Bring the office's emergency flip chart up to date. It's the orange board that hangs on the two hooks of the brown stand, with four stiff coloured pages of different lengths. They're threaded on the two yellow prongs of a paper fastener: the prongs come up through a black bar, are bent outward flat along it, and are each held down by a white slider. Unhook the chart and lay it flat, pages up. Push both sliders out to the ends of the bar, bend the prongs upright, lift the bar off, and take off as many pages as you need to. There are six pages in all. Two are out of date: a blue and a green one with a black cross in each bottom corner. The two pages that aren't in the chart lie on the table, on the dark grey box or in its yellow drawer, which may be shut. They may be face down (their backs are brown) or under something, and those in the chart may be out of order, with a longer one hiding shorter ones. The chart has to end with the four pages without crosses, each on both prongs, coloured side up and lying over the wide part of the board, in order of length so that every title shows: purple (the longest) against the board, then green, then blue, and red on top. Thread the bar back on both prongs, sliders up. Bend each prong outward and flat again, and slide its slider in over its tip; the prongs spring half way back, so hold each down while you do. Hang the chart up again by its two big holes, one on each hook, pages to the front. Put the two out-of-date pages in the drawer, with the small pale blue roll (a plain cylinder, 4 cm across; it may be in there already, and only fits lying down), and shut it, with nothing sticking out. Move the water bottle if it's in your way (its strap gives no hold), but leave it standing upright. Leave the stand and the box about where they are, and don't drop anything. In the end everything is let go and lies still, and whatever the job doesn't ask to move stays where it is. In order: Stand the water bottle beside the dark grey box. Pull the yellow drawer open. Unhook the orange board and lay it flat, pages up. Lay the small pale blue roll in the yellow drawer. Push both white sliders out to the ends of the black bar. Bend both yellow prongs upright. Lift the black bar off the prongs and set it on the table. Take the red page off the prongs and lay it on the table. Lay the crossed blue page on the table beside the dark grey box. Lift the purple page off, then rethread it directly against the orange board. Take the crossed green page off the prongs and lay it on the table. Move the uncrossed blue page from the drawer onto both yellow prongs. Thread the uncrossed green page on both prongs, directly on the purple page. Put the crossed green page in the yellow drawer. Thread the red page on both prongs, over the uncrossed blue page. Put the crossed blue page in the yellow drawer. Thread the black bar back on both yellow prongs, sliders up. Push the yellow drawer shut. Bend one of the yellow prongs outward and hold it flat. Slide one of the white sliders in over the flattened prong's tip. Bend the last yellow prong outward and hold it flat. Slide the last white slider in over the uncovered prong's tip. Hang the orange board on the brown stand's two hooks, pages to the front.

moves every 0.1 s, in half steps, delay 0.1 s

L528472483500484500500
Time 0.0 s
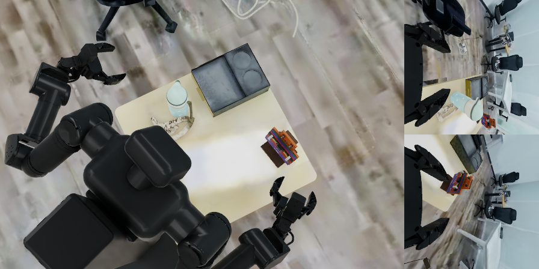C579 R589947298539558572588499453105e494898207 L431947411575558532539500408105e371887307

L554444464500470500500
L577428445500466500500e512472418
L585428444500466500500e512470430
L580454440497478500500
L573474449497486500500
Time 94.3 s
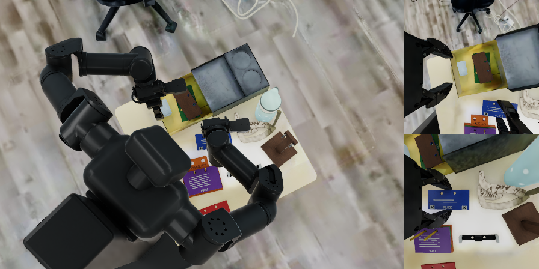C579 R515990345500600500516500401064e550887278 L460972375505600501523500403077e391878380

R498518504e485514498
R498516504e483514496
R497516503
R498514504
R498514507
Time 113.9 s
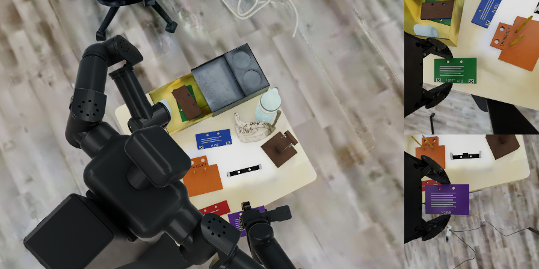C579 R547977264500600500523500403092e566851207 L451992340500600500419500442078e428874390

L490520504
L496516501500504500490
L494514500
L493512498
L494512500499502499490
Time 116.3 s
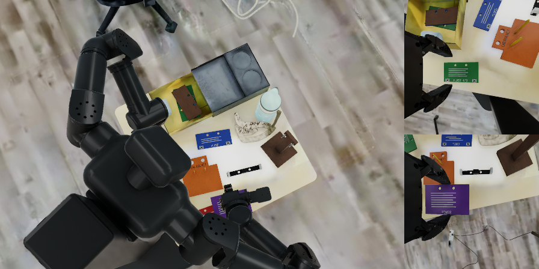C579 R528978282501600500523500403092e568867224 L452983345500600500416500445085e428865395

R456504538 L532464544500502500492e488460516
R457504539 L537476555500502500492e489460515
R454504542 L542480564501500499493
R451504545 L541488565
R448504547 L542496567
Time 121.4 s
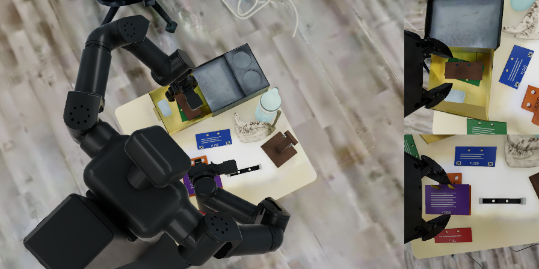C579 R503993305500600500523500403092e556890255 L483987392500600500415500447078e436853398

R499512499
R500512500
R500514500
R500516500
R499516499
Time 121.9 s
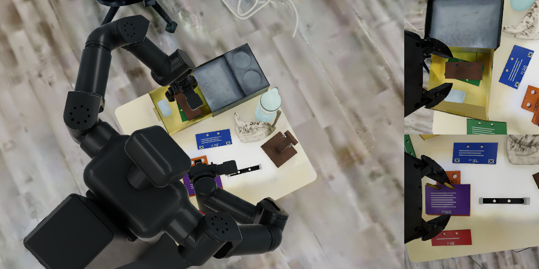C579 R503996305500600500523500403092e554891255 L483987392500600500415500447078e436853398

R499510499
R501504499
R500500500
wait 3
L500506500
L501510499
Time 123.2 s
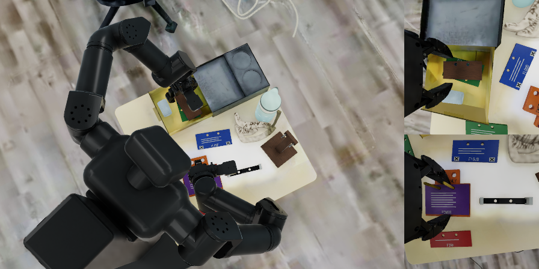C579 R503997305500600500523500403092e554891255 L483990391500600500415500447078e437855397

L501512499500502500500
L503510497
L501508499
L501510499
L503510500
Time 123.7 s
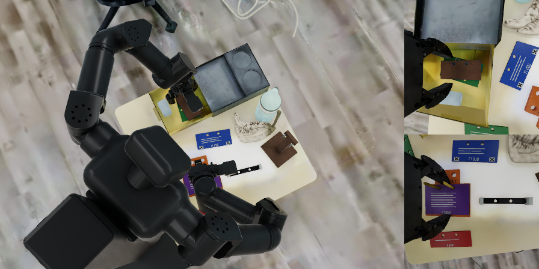C579 R503997305500600500523500403092e554891255 L483992391499600500415499448078e438857396

L503510500
L503510500
L503510500
L503510500
L503506503
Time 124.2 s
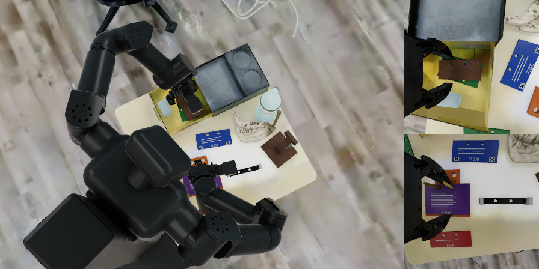C579 R503997305500600500523500403092e554891255 L483995390499600500415499448078e439859395

L501508501
L501510501
L500500500
L500500500
L500498500
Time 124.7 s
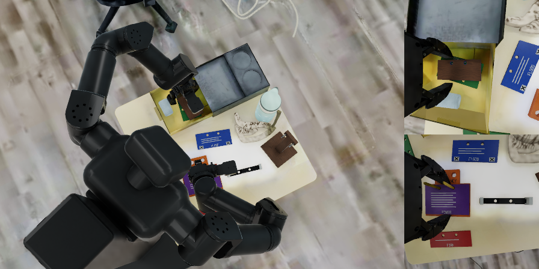C579 R503997305500600500523500403092e554891255 L484995391500600500415500448078e439860395

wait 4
L496492501500500500493
L494488500500502500493
L497492503501500499494
L500498503
L500500503500500500479
L499500501500500500480
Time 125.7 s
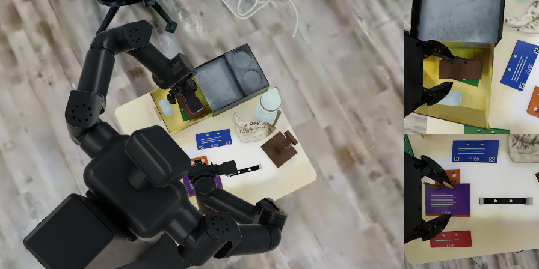C579 R503997305500600500523500403092e554891255 L483994391500600500414500448070e439858396

L499500501500500500484
L493504498499500501490
L492504497499500501493
L492506497499500501495
L492506497500500503495
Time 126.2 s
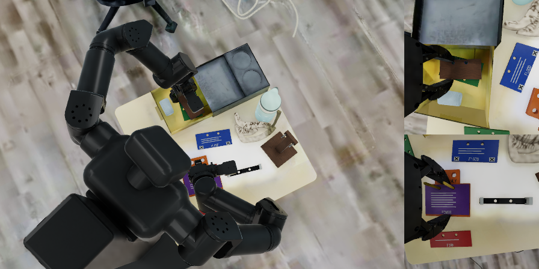C579 R503997305500600500523500403092e554891255 L485993391501600500414501448057e439858396

L492506497500500503495
L492506497500500500505
L492506497
L489506497
L489506497
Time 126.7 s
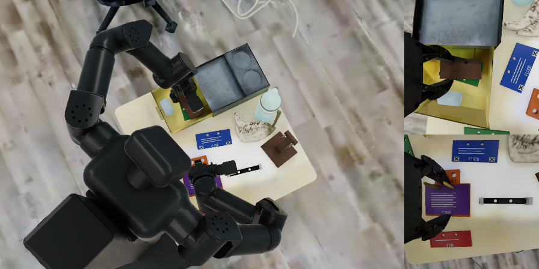C579 R503997305500600500523500403092e554891255 L485993391502600500414502448056e438858396

L490506495
L490506495
L490506495
L490506495
L483506494
L479504492
L476504489
L476504489
L482496492
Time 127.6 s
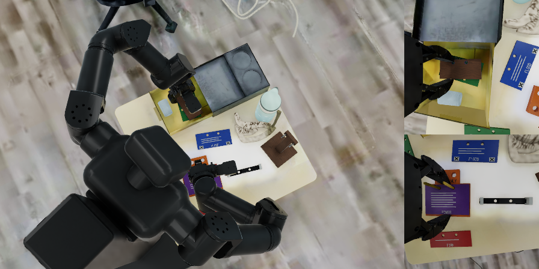C579 R503997305500600500523500403092e554891255 L483993390502600500414502448056e437857396

L487488495
L499486501500498503519
L510486507500498500521
L510492505500500500516
L504496502500500500506
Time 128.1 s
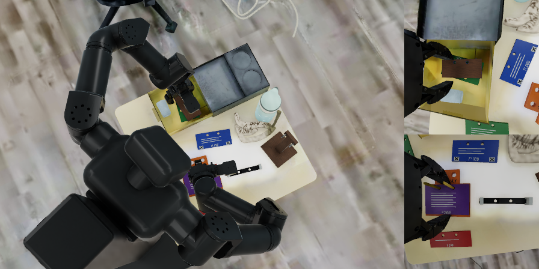C579 R503997305500600500523500403092e554891255 L481991390500600500415500448070e436856397

hold
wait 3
L506504503
L508508503
L507510502
L501512499
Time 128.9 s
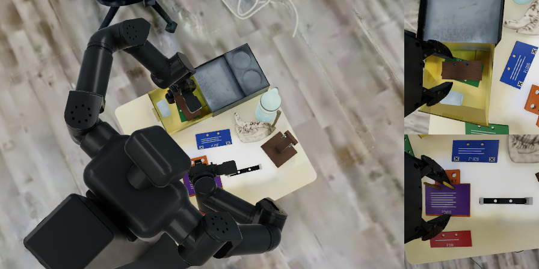C579 R503997305500600500523500403092e554891255 L482991391500600500415500448073e437856397

L500512497
L500512497
L501512499
L500508500
hold
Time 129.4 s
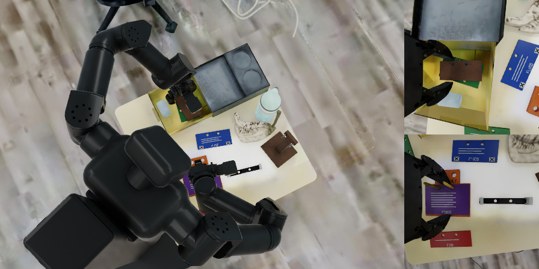C579 R503997305500600500523500403092e554891255 L482994390500600500415500447073e438858396

hold
hold
L501500499500500500479
L501500499500500500479
L500500500500500500483
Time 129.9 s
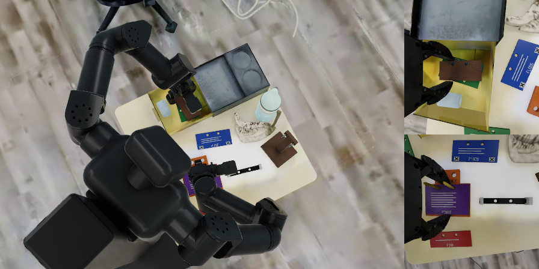C579 R503997305500600500523500403092e554891255 L482994390500600500415500448064e438858396

L500500500500500500488
L500500500500500500488
L500500500500500500488
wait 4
R500500500500500500514 L500484500
R500500500500500500512 L500470500
R500470500500500500509 L500462503
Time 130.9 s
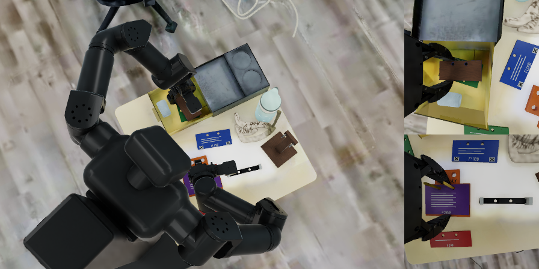C579 R503997305500600500523500403095e554891255 L483992390500600500415500448064e438857396

R500440500 L499462501
R501452504 L497476500
R503460503501498499500 L499476501
R504452499 L496468501
R505456506506486492494 L500466500497498497490
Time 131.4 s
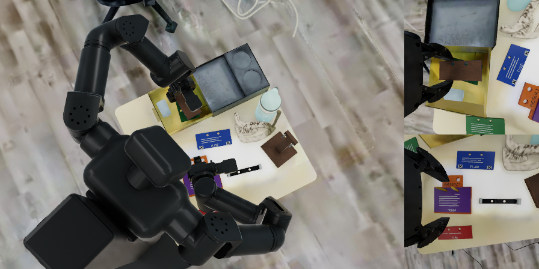C579 R503986305501600500524500403103e557888255 L483984390500600500415500448064e435852398

R508466512512476486494 L502470493493498495490
R505476509511474485495 L502476487490498495490
R504480510511474485500 L505478487490498493490e464494506
R505484512511474485500 L505480485486496491490e457498504
R505484509509474483500 L508484479482496489490
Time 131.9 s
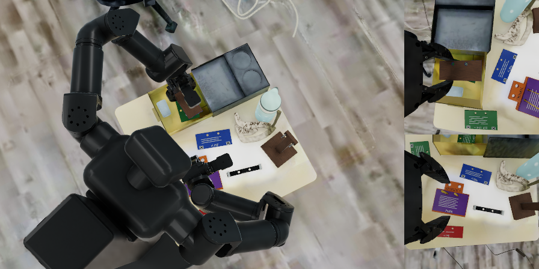C579 R505979308512599511543505410097e560885259 L484978388505600493416501446064e429848400

R507482510511472482500 L509486478481496488490
R505482512511470482500 L507486480484496488490
R507482510511470482494 L505486482484496488490
R507480513514470482494 L508486479481496488490
R508480512512470484495 L507486480481494488490
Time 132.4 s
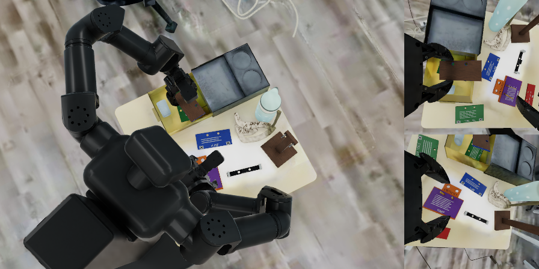C579 R507974312523594526565505424095e561882264 L486974382517596477417501444064e420848400

R507482510512472484500 L508486479481494488490
R508482512513474485500 L505486479481496488490
R507484507512474486500 L507486480484496488490
R508484509510476488500 L506488483485496489490
R505486509510478488500 L508488482482496489490
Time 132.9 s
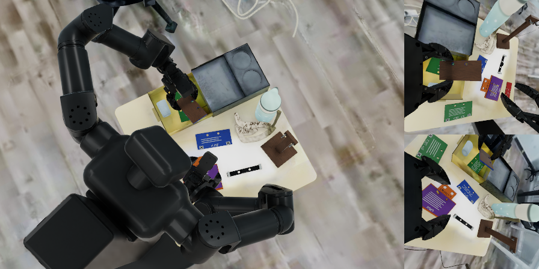C579 R509969316527586544582503443091e562879267 L489970376529588462419501441064e413850399

R504486510512480489494 L505490485485496489490e478518493
R505488506512480492494 L502492487488496492490e479518492
R508488509513478493495 L504492483486496491490
R511486509514478492500e518486472 L508490485485496489490
R511486509514476492500e520486465 L505490485485496489490
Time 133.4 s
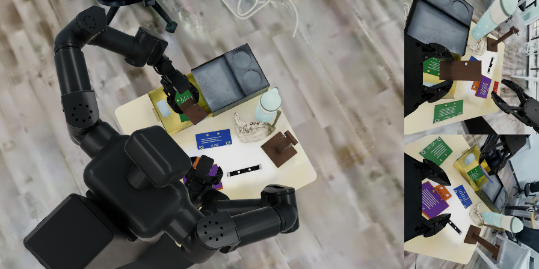C579 R509964319522576561593502463085e565875267 L491967371539578451421500438064e409854398

R511486506516478494500 L505488485486496488490
R512484508516478494500 L504490483485496489490
R512486508516476494500 L505490482485496489490
R512484510517476495493 L506490483485498489490
R514486509517476495493e518478470 L507490480484498488490
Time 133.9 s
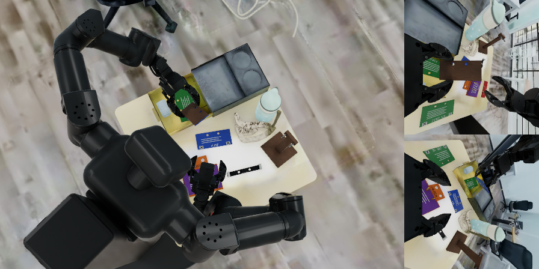C579 R510960322510564576599502486084e570870261 L493963366548566442423500436064e407857396

R514488509516478496495e515480470 L506490483486496488490
R514490506513482499500 L504492483488496490490
R512488508514482501500 L505490485488496490490
R512488508514482501500 L506492483488498490490
R514488509514480501500 L506490483486498488490
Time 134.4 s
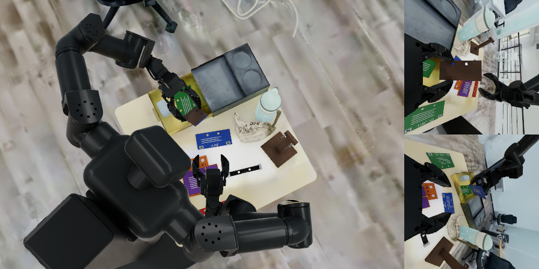C579 R511956325495554584600503504078e572866256 L495960363556554437425501434064e408862395

R512484510515478502500 L508490482486496488490
R515484511518478502500e507490469 L505490482484496488490
R512484510520476504500e504496469 L507488478482496486490
R515484513520476507500 L507490478484496485490
R514480515520474507500 L507490478484498485490
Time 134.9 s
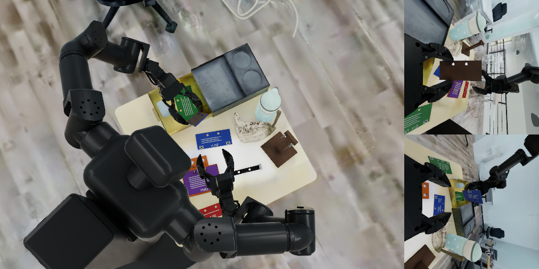C579 R512952327474539588596505527078e574864252 L497956358564537432427501432064e409869392

R515482513521472508500 L507488478484496485490
R512482513521470508500 L507488478484496485490e500544470
R511484515520474507500 L504490478484498485490e501544469
R509484513518476508500 L509490481485494487490
R507486510518474508500e483532508 L507490480486496488490
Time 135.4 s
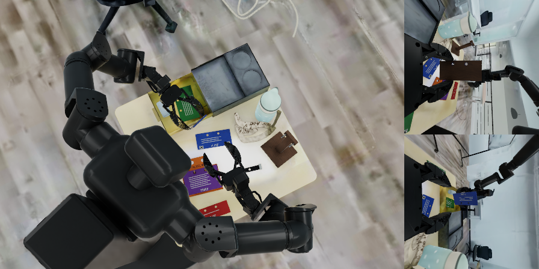C579 R514946331449520584586505551078e572868254 L499953352569518430429501430064e411880385

R505486512520474507500e478538509 L507488480485498487490
R505484517520476507500 L508490482485496487490
R499482520518474508500 L507492480485496487490
R486490523513480505500 L502496487490498493490
R476496524508488503500e483526499 L500500494
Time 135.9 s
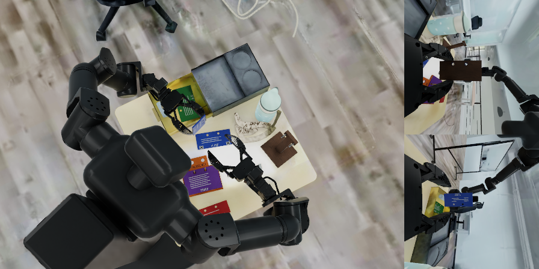C579 R514941336429502570570501571078e566877259 L501949347572499431431500428064e414889378

R471496524504496502500e491518490
R482496528
R483496523
R482498516
R485498514
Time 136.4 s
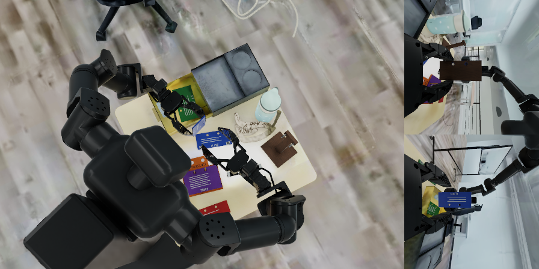C579 R509941341428500569569500572078e564880260 L501949347572500431431500428064e414890377

R488498511e498506491
R490496509e498506489
R495496510
R494498508
R491500508
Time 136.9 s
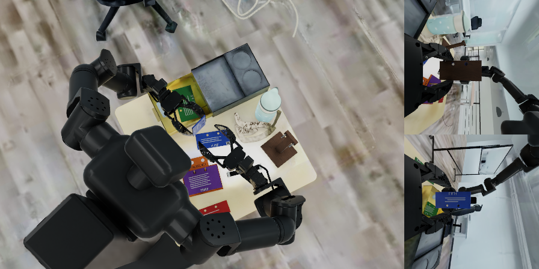C579 R506941343428500569569500572078e563880260 L501949347573499431431500427064e414890377

R493498507
R496498504
hold
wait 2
R490498509
R484498515
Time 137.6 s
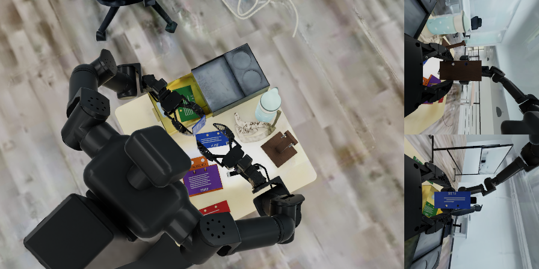C579 R505941344428500569569500572078e563881261 L501949347573499431431500427064e414890377

R482496516
R493498510
R494498508
R493500510
R491498511
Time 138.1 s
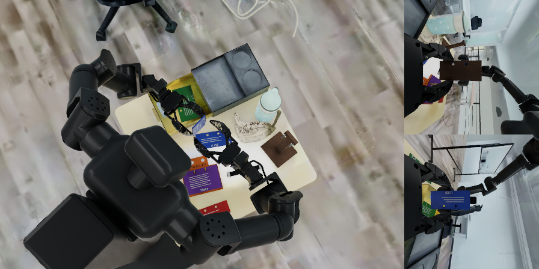C579 R502941347428500569569500572078e562881263 L501949347573499431431500427064e414890377

R491498511
R491498511
R493498507
hold
R500500500500498500493
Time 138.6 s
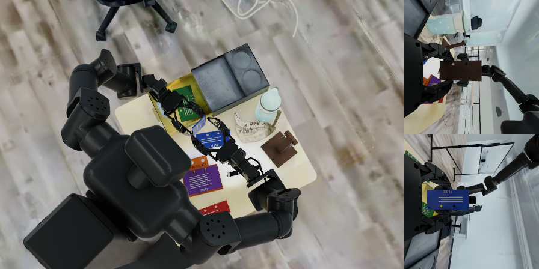C579 R500941349428500569569500572078e562881264 L501949347573499431431500427064e414890377

R500500500500498500493
R503500500500500500494
hold
hold
hold
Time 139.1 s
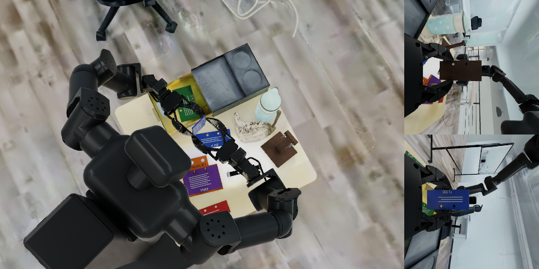C579 R500941349427500569569500573071e562881264 L501949347573499431431500427064e414890377

hold
R500500500500500500480
R500500500500500500480
R500500500500500500485
R500500500500500500489
R500500500500500500489
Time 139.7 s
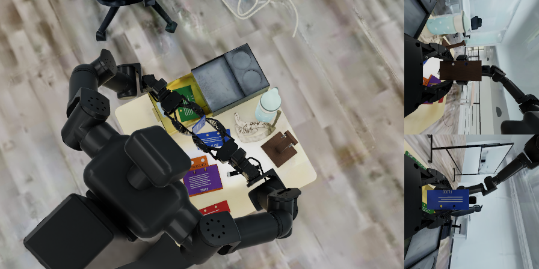C579 R500941349427500569569500573064e562881264 L501949347573499431431500427064e414890377

R500500500500500500489
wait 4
L500502500500500500514
L500502500500500500513
L500502500501500501510
hold
hold
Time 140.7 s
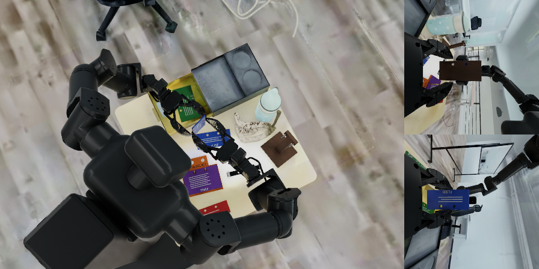C579 R500941349427500569569500573064e562881264 L501949347573500431431500427075e414889377

hold
hold
L491502508
L484500515
L484502518
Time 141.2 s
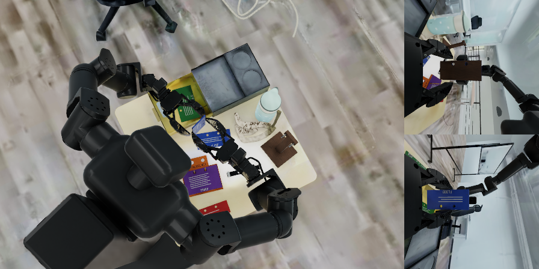C579 R500941349427500569569500573064e562881264 L500949348572500431431500428075e414889378

L487502512
L490500509
L490500509
L491500511
L493502510
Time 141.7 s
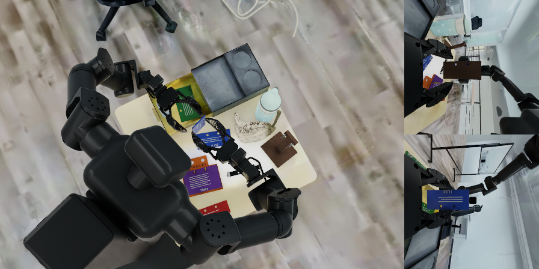C579 R500941349427500569569500573064e562881264 L497949351572500431431500428075e412889378

L493500510
L493500507
L496500504e492506491
Le492506491
hold
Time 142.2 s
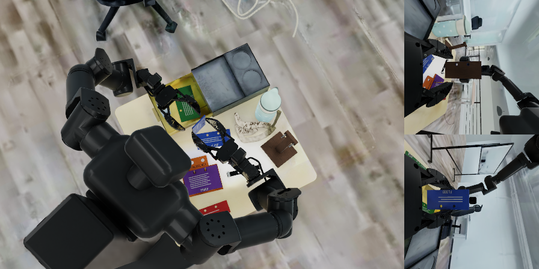C579 R500941349427500569569500573064e562881264 L496949352572500431431500428075e411889377

hold
hold
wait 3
R521502478500498497490 L493502501503488506507
R542504457 L486502505505474514507
R549514444498494486490 L478500506505474517505
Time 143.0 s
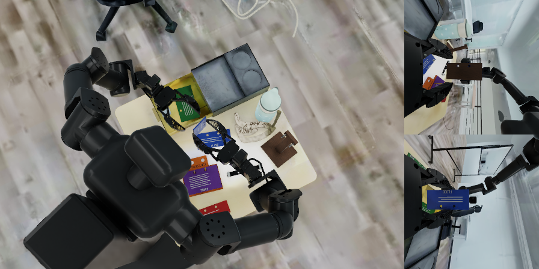C579 R502940347427500568568500573064e563880263 L495950353577504437437499423078e408887378

R542520440498490477490 L483494502505476514500
R534512460501492480490 L490494501504482510500
R531514460500490479490 L487494501504482510500
R533520448498486474490e526466466 L487498504504476513500
R531514463499492482490e518476467 L489496500502484509500
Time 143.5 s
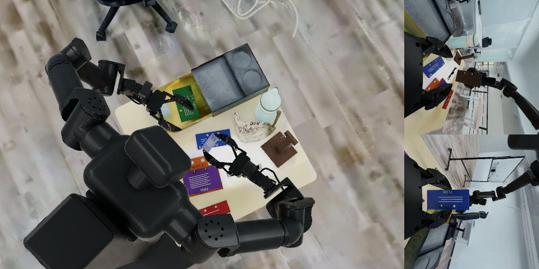C579 R511946331421517559557487581064e569872256 L491950355588519457457496410081e394874383

R530510467501494480490 L490496498504484510500
R529514452500488473490 L487500504505476514500
R533512462500492479490 L487496501502480511500
R531512463498492480490 L487496498502478511500
R530518450495488474490 L483500502505470517500
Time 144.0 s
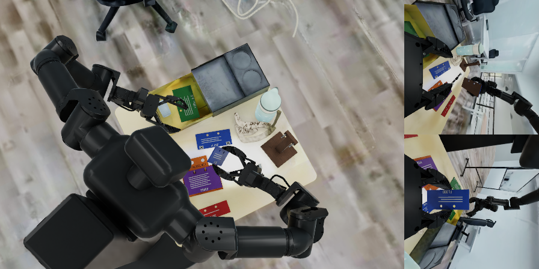C579 R517950320421533551546478586064e574864249 L488950356592530476476497403081e385866383

R536516451496490471490 L480498499502468520500
R533512456497492473490e513458452 L483496499501470518500
R533512453494492473490e509458445 L485496498501472518500
R533514453493492471490 L486498499501472518500
R533512453494492470490 L489498500498472515500
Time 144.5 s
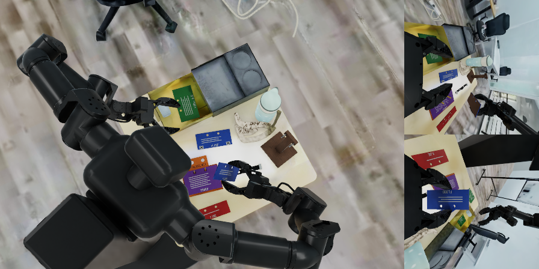C579 R526956307428556541531473591064e577853239 L483951358588547503505498400081e379859382

R532514449491492470490 L489498500498472515500
R529512455491492473490 L489500500498474515507e489500491
R523508463493492477490 L493498498495476515507e493504493
R523510460490492477490 L494498503495474515506
R525512456488492475490e487484450 L496496504494472514500
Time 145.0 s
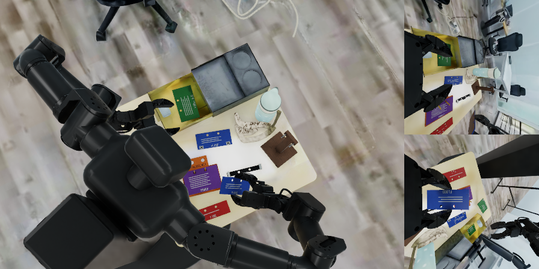C579 R533960295441574531518475595064e577845229 L480951359578559521527499404086e377859381

R529514452487490471490e484488447 L499498501492472515500
R533514450487488468490 L500498503491472517500
R530514450486486470490 L504496504491472514500
R531516448484486471490 L505496506492472512500
R528516450484488471490 L506496503490472512500
